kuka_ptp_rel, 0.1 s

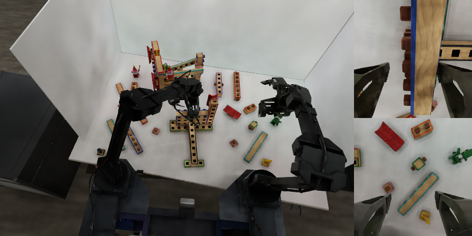R joints -15 -15 35 8 60 -25, 296 -332 219, 18 7 -98, 11 -99 -5, 66. L joints -39 30 -2 0 61 -137, 360 -6 100, 0 1 -100, -99 -12 0, 66. Camera -197 31 996, 50 3 -87, 7 -100 1

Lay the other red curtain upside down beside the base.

R: PTP_REL {A1 0.37, A2 0.58, A3 -0.18, A4 0.08, A5 -0.35, A6 -0.37}
R: GRIP(67.5)
L: PTP_REL {A1 0.08, A2 -0.31, A3 -0.07, A4 0.01, A5 0.37, A6 0.12}
L: GRIP(66.9)
